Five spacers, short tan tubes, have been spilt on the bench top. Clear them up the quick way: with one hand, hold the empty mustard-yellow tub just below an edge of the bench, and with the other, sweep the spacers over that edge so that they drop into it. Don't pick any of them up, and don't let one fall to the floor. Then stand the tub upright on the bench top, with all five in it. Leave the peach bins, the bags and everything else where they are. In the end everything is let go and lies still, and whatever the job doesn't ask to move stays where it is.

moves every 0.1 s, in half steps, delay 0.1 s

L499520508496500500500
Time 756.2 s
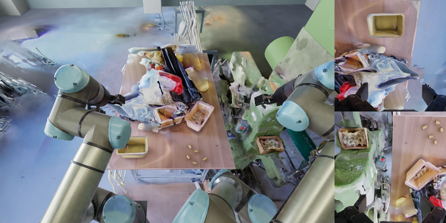C551 R605641379498589546400499498087 L438640378500588548400500499087

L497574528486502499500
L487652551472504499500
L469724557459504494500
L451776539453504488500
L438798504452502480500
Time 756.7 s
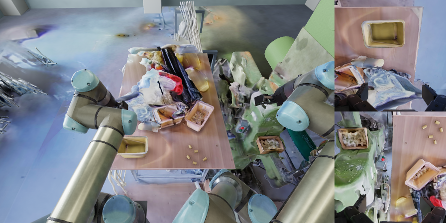C551 R605641379498589546400499498087 L435669387502595531400502501087

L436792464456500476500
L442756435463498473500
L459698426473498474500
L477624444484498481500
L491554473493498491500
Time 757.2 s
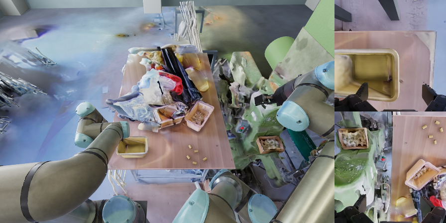C551 R605641379498589546400499498087 L423726377520598503402520497087

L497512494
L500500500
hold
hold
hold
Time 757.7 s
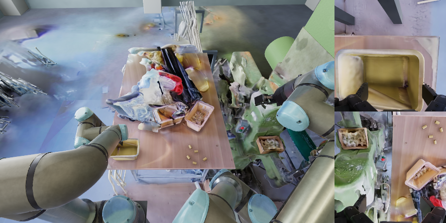C551 R605641379498589546400499498087 L422730375523597501403523496087

L490500497500500500460
L477500494500500500460
L467500491500500500460
L467500491500500500471
L467500491500500500488
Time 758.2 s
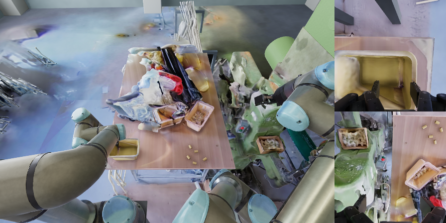C551 R605641379498589546400499498087 L418730374523597501403523496050

L469500491500500500495
L469506493
L469510493
L473512494
L486518497
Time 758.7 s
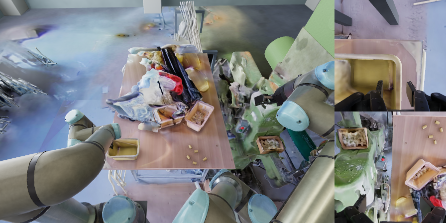C551 R605641379498589546400499498087 L411731372523597501403523496042

L500526500
L506532499
L506520497
L504520498
L506520499
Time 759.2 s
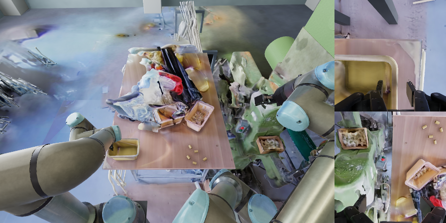C551 R605641379498589546400499498087 L411736372523597501403523496042

L506526499
L506520499
L502514498498500500460
L502508500498500500460
L500504500498500500460
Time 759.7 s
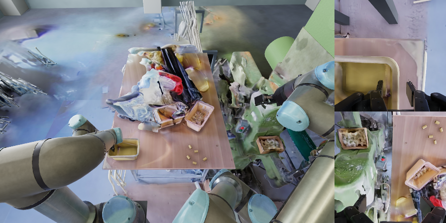C551 R605641379498589546400499498087 L412740372523597501403523496033

L500502502500500500476
L498500500500500502488
L498500500500500500488
L500466498500500500488
L500432500
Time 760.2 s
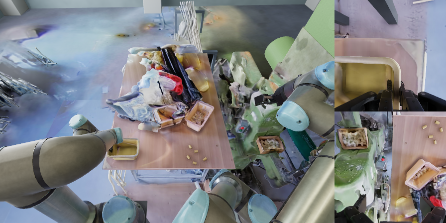C551 R605641379498589546400499498087 L412740372523597500403523496012

L500440502
L500474502
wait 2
L506500501
L521500506
L545498512498500502490
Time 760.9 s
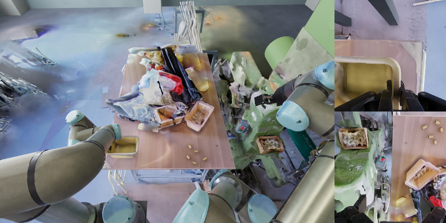C551 R605641379498589546400499498087 L413732372523597500403523496012

L572498517498502504490
L596498519499502506490
L614498515
L631498510499500506490
L645498502501502506490
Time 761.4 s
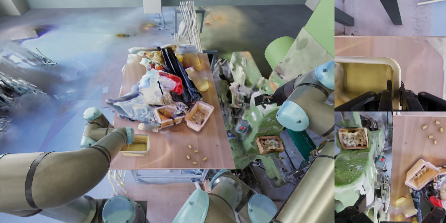C551 R605641379498589546400499498087 L432732375520598499402520497012

L656498491501502506490
L661498477
L663500463502500504490
L660500449
L655500435504500502490
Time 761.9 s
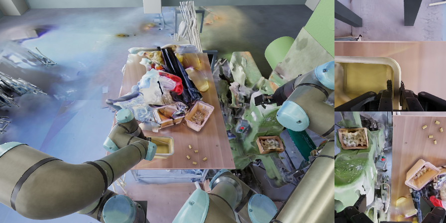C551 R605641379498589546400499498087 L468732371516599500401516498012

L646500424504500498490
L635502415
L622502410502502496490
L608504405501502494490
L592504407499500494490
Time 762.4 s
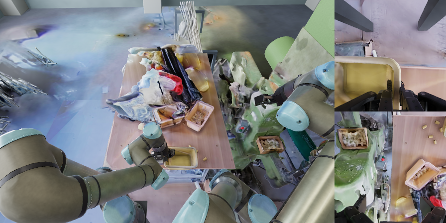C551 R605641379498589546400499498087 L499732352518598502402518499012

L576504408499500494490
L563502418499500494490
L549502425499500494490
L537502440497500494490
L526502455
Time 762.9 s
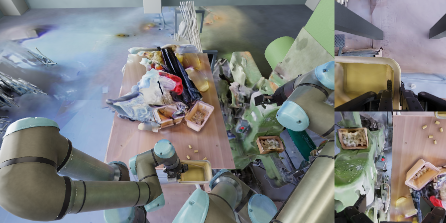C551 R605641379498589546400499498087 L515733333523597501403523499012

L516500474
L507500487
hold
hold
hold
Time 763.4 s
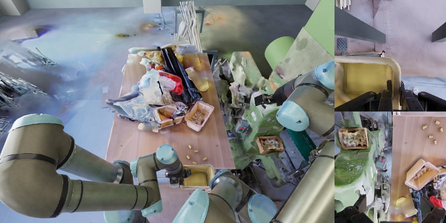C551 R605641379498589546400499498087 L517733328524597500403524499012

hold
L500510502
L500524502
L498534500
L498534500
L500532500
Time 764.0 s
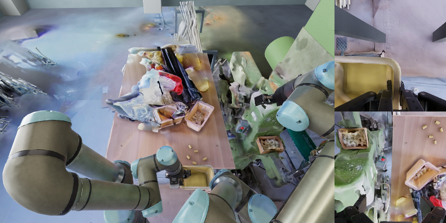C551 R605641379498589546400499498087 L518737329524597500403524499012

L500534500
L500534500
L498534500
L500534500
L498534500
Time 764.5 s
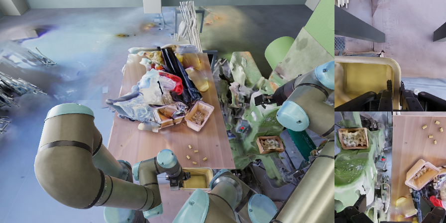C551 R605641379498589546400499498087 L518744329524597500403524499012

L498534500
L498534500
L498534500
L500534500
L498534500
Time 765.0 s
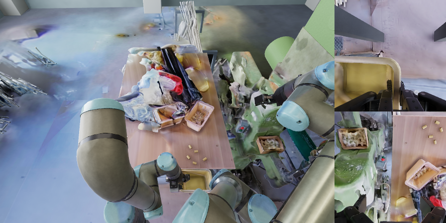C551 R605641379498589546400499498087 L518752329524597500403524499012

L500534502
L498534502
L500534500
L500534500
L498532500
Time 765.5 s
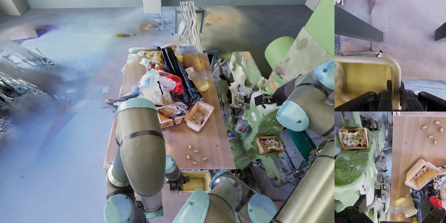C551 R605641379498589546400499498087 L518759329524597500403524499012

L498532500
L500532500
L500534500
L500532502
L500522500
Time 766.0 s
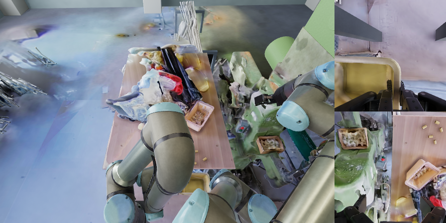C551 R605641379498589546400499498087 L518767329524597500403524499012

L501516508
L501514512
L500516518
L499514514
L501510512
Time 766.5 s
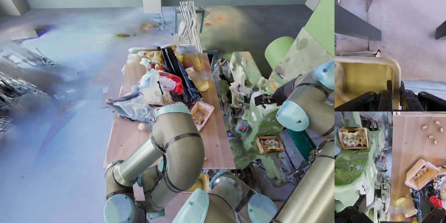C551 R605641379498589546400499498087 L517770331524597500403524499012

L501506510
L501502512
L499500512
L501500512
L501500510
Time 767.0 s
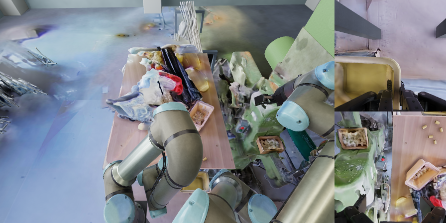C551 R605641379498589546400499498087 L517771334524597500403524499012

L501500510
L501500510
L502492518
L500484524
L502486520
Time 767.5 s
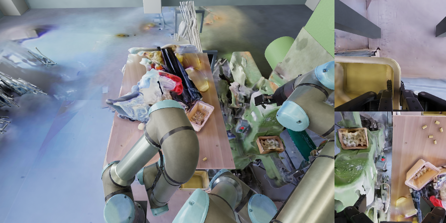C551 R605641379498589546400499498087 L517771337524597500403524499012

L501494508
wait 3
R500504504
R498520516496502504500
R493542533493504509500
R485568552487506513500
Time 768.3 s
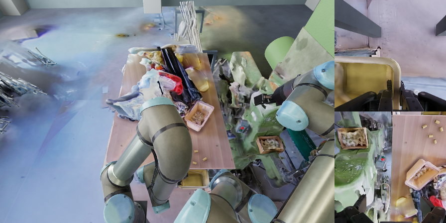C551 R605643381497589545400498499087 L517769338524597500403524499012

R472590565483508514500
R457614574479510516500
R437636578475512514500
R417654576473514513500
R394670568473514509500
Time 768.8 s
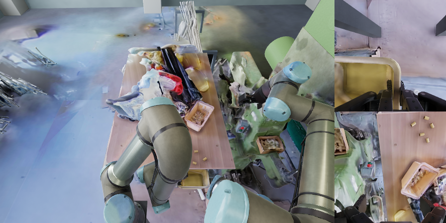C551 R596666396490594532401487507087 L517769338524597500403524499012

R378682552472516507500
R364688533472516503500
R358688511474516498500
R356684489475514494500
R365674471479512492500
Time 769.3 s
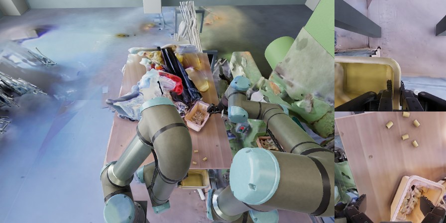C551 R567707405490599513403488522087 L517769338524597500403524499012

R377658457481512490500
R397636449487510489500
R417612450489508489500
R440584457493506493500
R463550471495504494500
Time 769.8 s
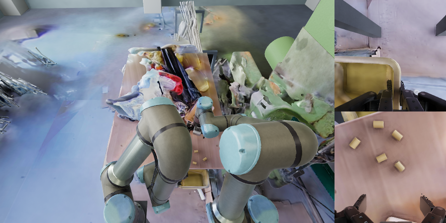C551 R543739396498600501405498531087 L517769338524597500403524499012

R485522487
R496506496
hold
hold
hold
R500512500500500500460
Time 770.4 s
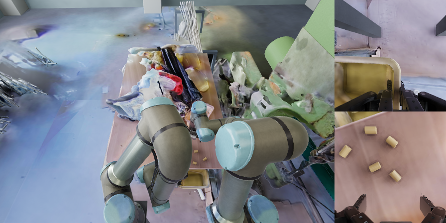C551 R539744393500600500405500532087 L517769338524597500403524499012

R500524500500500500460
R500534500500500500460
R500534498500500500460
R500534498500500500460
R498534498498500500463
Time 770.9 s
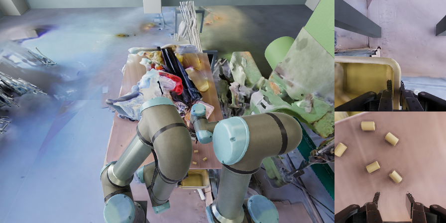C551 R539749393500600500405500532038 L517769338524597500403524499012

R498534498498500500478
R498528498500500500493
R495516488
R492506477
R489500467
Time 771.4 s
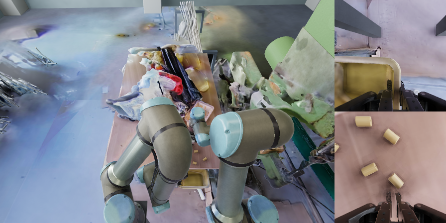C551 R539755392500600500405500532009 L517769338524597500403524499012

R489498469
R489498469
R491500469
R489498469
R489500469
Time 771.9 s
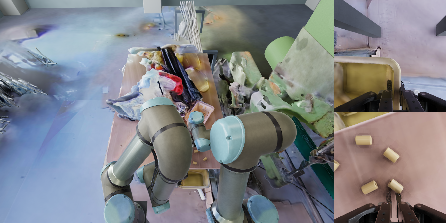C551 R536755385500600500405500532009 L517769338524597500403524499012

R489498469
R489500469500494500500
R487498469500488500500
R487500469500484500500
R487498469500478500500
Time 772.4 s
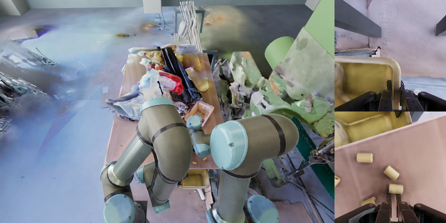C551 R533755378500600500404500528009 L517769338524597500403524499012

R485498469500474500500
R490498481500480500500
R492500481500482500500
R494500476500480500500
R491500469500474500500
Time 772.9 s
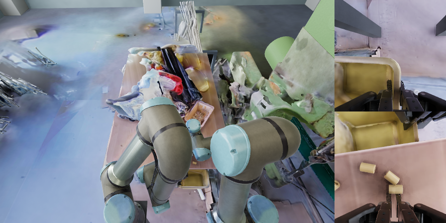C551 R531755373500600500401500512009 L517769338524597500403524499012

R493498469500482500500
R495498468500490500500
R497498466500494500500
R499500466
R499500466
